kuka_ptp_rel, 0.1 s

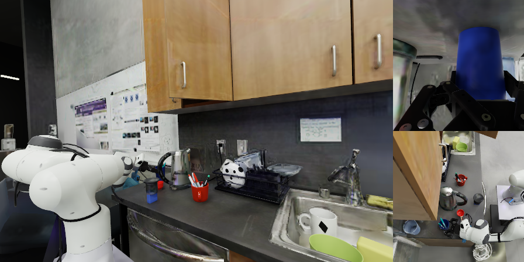R joints -67 -82 106 -118 34 162 59, 587 364 67, 83 -31 -46, 34 94 -1, 71. Camera -184 -547 377, 81 59 -2, 59 -81 -4

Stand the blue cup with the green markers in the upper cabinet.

PTP_REL {A1 0.55, A2 0.81, A3 -0.58, A4 -0.82, A5 -0.30, A6 -0.02, A7 -0.54}
GRIP(30.6)
